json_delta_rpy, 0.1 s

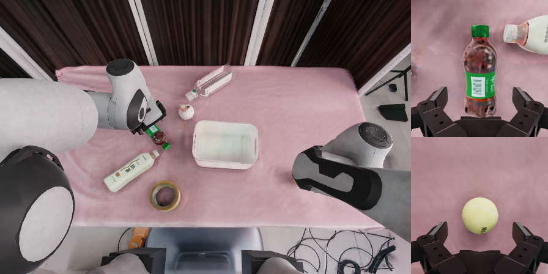R 340 -370 94, -1 1 -100, -100 1 1, 85. L 517 209 92, 0 0 -100, -67 74 1, 85. Camera 143 -20 849, 40 2 -92, 2 -100 -1

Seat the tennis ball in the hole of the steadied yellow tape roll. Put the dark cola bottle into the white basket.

{"left": {"position": {"x": -0.1, "y": 0.3, "z": -0.3}}}
